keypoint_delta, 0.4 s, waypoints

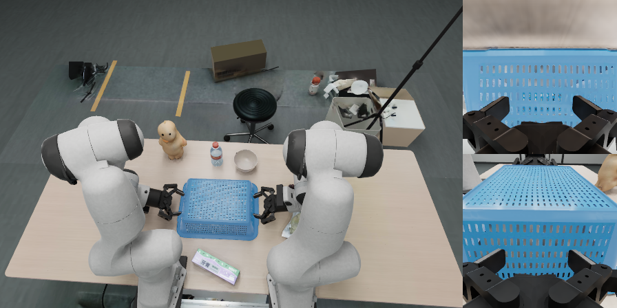R 85 1089 431, -90 42 6, 7 1 100, 85. L -218 1083 439, 90 43 -4, 4 0 100, 85. Camera 1143, -1 84 54, 100 1 0

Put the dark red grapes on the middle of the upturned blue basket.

R565447499507504483495502493 L437447507502502493497501493
